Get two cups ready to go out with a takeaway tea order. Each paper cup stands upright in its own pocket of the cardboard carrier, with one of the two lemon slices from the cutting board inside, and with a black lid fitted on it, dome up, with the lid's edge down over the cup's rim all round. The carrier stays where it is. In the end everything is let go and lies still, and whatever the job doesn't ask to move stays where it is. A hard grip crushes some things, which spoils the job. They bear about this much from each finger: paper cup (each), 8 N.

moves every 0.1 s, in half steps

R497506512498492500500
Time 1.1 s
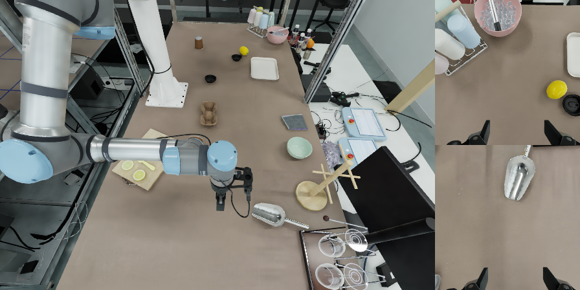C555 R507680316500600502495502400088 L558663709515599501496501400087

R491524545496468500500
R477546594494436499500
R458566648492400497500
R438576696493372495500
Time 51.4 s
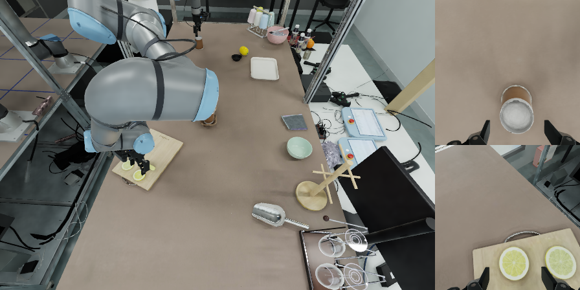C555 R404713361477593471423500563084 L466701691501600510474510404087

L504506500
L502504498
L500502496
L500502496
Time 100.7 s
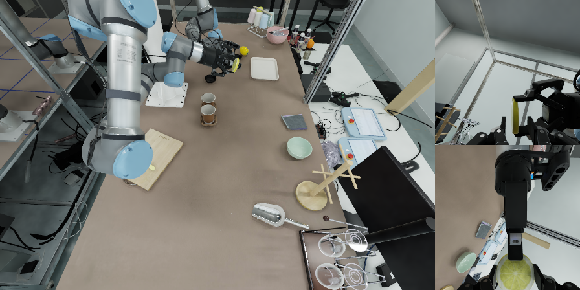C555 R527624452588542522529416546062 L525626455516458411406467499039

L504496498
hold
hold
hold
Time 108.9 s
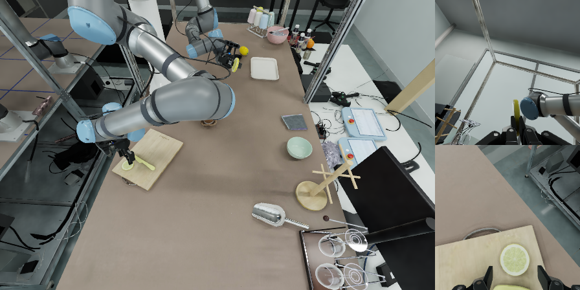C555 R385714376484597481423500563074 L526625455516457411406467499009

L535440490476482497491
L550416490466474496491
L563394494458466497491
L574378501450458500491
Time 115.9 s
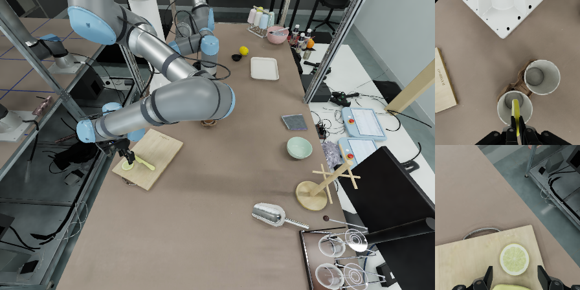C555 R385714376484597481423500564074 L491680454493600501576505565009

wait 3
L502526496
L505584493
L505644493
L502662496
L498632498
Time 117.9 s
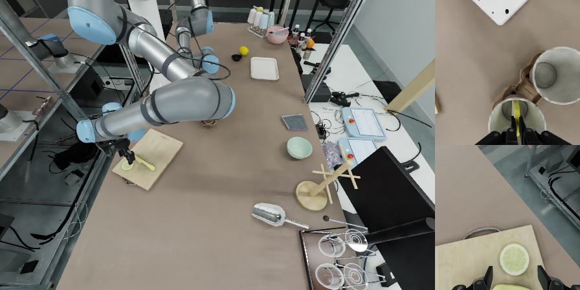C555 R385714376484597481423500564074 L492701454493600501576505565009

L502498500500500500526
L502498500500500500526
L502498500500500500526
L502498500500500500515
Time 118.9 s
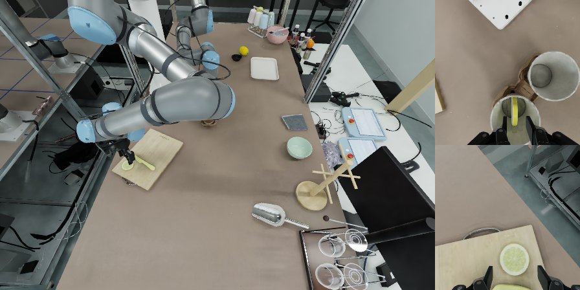C555 R385714376484597481423500564074 L492694454493600501576505565035

L498420498
L498452498
L498474498
L500486496
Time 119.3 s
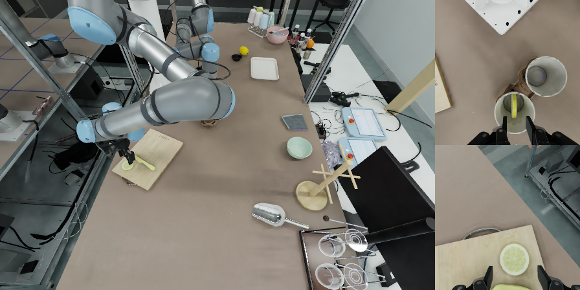C555 R385714376484597481423500564074 L492687454493600501576505565035

L500492496
L500494496
hold
hold
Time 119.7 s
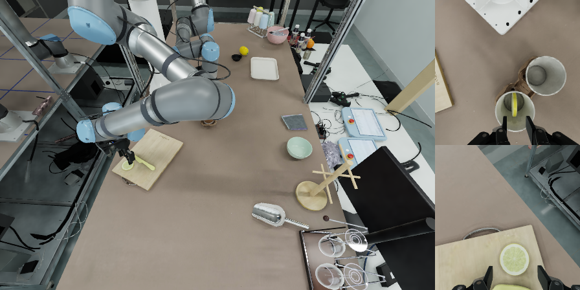C555 R385714376484597481423500564074 L492686454493600501576505565035

hold
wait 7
R495522493
R486564484
R482586482
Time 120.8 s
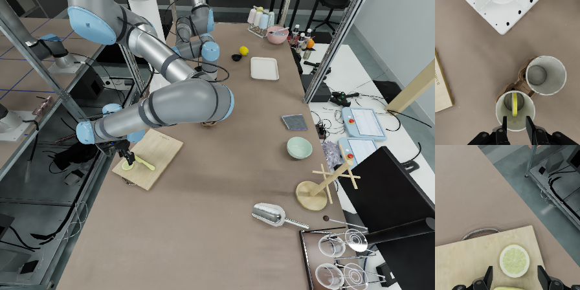C555 R384716375484597481423500563074 L492686453493600501576505565035

R486576486
R489556491
R495532495
R496516498
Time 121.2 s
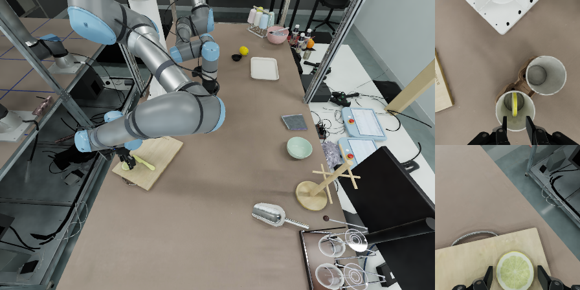C555 R383724374484597481423500564074 L492686453493600501576505565035

R498508500
hold
hold
hold
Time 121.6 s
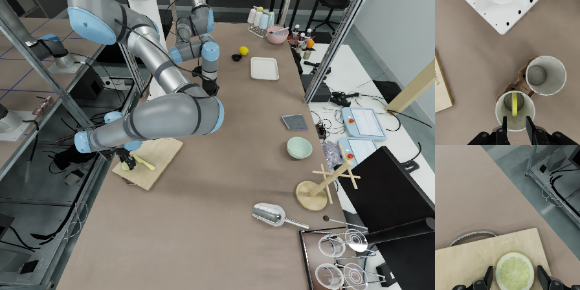C555 R382724374484597481423500564074 L492686454493600501576505565035

hold
hold
hold
R502498500500500500461
R502498500500500500461
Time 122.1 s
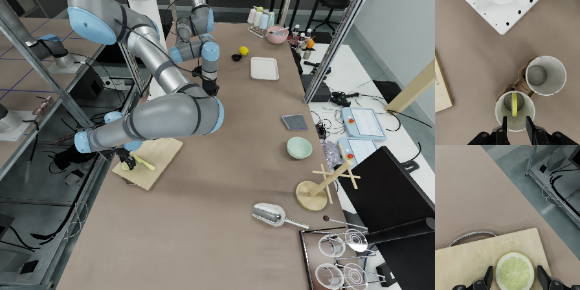C555 R382725374484597481423500564074 L492686454493600501576505565035

R502498500500500500461
hold
R500500498500500500471
R500500498500500500474
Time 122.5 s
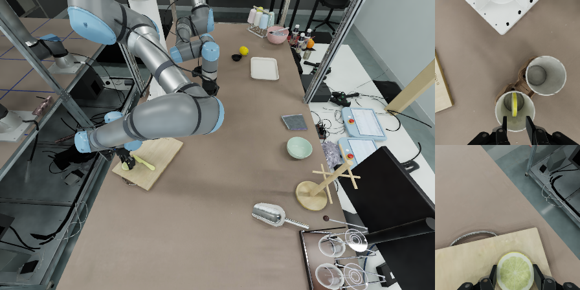C555 R383724374484597481423500564062 L492686454493600501576505565035

R500500500500500500474
R500500500500500500474
R502476498
R512424503
R520374519
R521364529
R517390528
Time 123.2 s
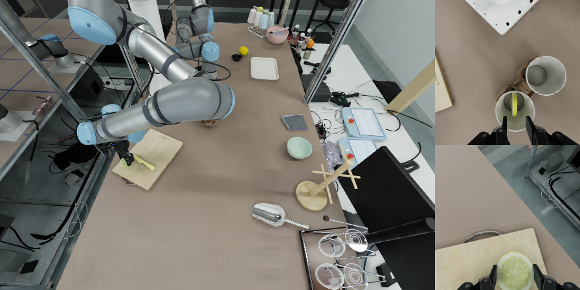C555 R384713375484597481423500564062 L492686454493600501576505565035

R511428526
R506460517
R503482508
R502492504
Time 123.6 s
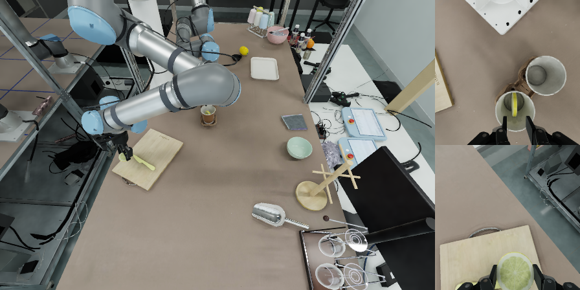C555 R385706377484597481423500564062 L492686454493600501576505565035

R500496502
hold
hold
hold
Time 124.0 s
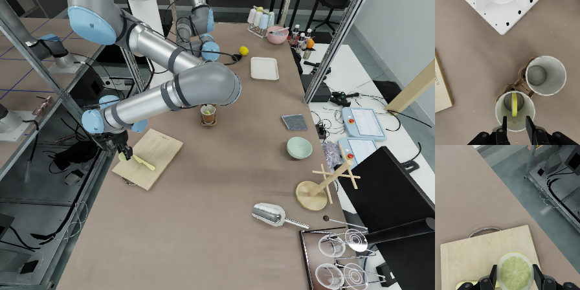C555 R385705377484597481423500564062 L492686454493600501576505565035

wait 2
R502502502500504500490
R503504510500514500490
R505506527502528498490
R511508546506548499490
R520508567508568497490
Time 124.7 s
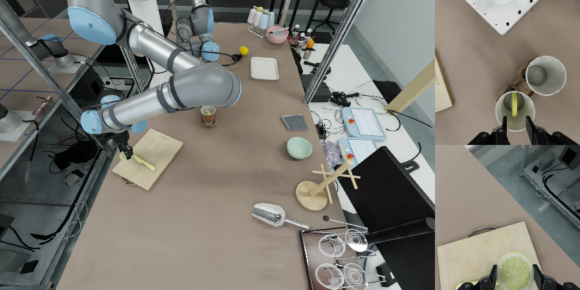C555 R386706380483597484430499571062 L492686454493600501576505565035

R533510591514588498490
R553508613519604496490
R578504636527618497490
R610498654535630496490
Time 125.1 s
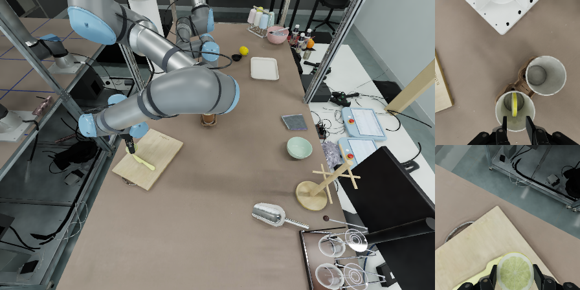C555 R391707393481598499464494593062 L492686454493600501576505565035

R647486667543640495490
R685468673553646494490
R655470634543612495490
R684450629551612494490
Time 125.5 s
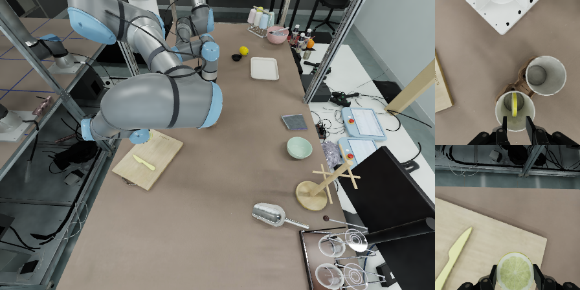C555 R410705412490596525518477596062 L492686454493600501576505565035

R711428618559612493490
R673436589549588494490
R705410585561594491490
R729382570570596488490
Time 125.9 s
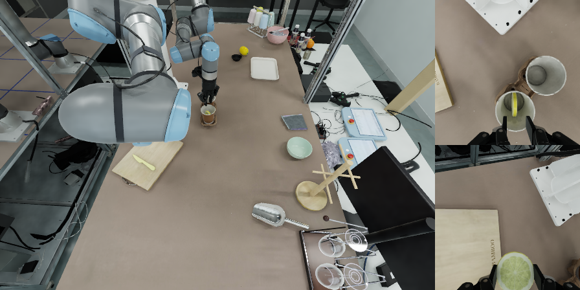C555 R432697425508588547552457573062 L492686454493600501576505565035

R687398551558576491490
R709370537568580488490
R719342518576578485490
R674368509562562485490
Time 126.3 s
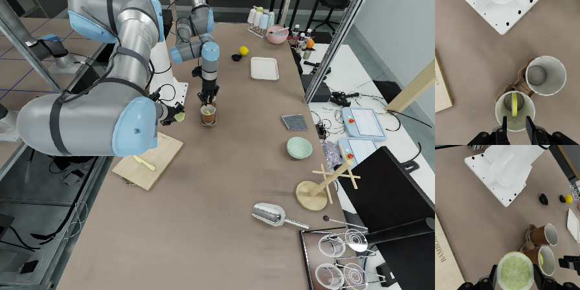C555 R457682430531572562569438537062 L492686454493600501576505565035

R684344494569562482490
R678326475573558479490
R680304459578556475490
R638342462563542479490
